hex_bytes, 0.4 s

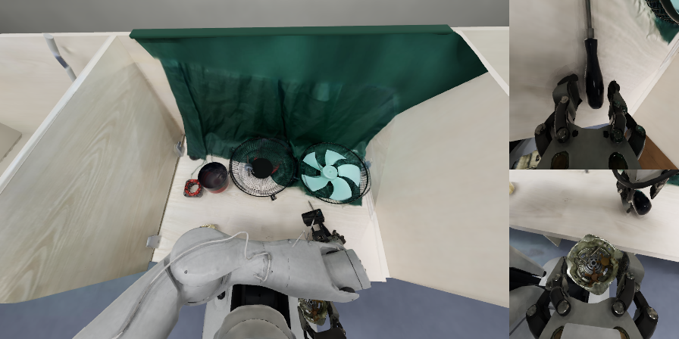R 173 632 -176, -17 48 86, 98 0 19, 91. L 261 653 24, 29 89 35, 89 -39 25, 50. Camera 676, -2 90 43, 100 2 0

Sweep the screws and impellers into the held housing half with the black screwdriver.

8E18589877E281080E945800800800800800800936
